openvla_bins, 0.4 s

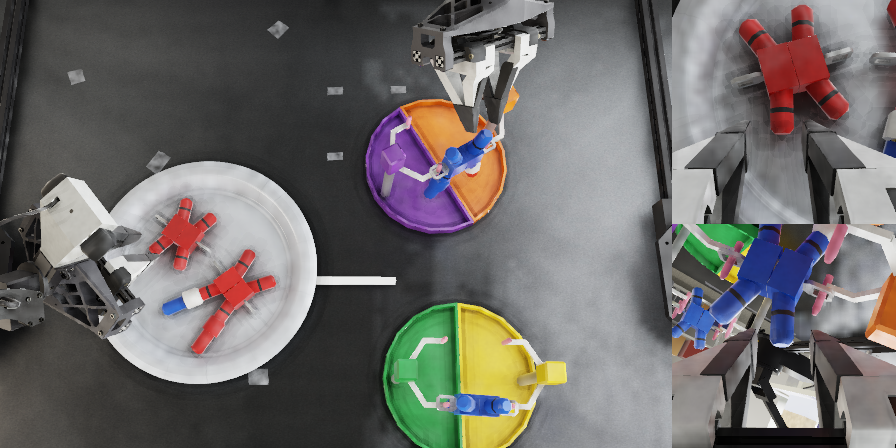R 148 -110 714, 8 88 47, 80 -33 50, 28. L -219 27 789, 48 -19 85, 65 73 -20, 27. Camera 802, 0 -28 -96

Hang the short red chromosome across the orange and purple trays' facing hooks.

104 114 114 137 84 108 145 130 128 135 128 128 128 105
